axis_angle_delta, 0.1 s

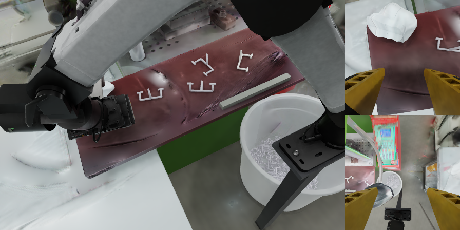R 272 -241 389, 49 2 -87, 1 -100 -1, 94. L 245 586 105, 53 -9 -84, -19 -98 -1, 74. Camera -112 535 520, 57 -16 -81, -41 -90 -11

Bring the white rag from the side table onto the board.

right position: 0.0 0.0 0.0; gripper: 9.4
left position: -1.3 0.2 2.5; rotation: 0.57 -0.75 -0.34 0.5; gripper: 7.5
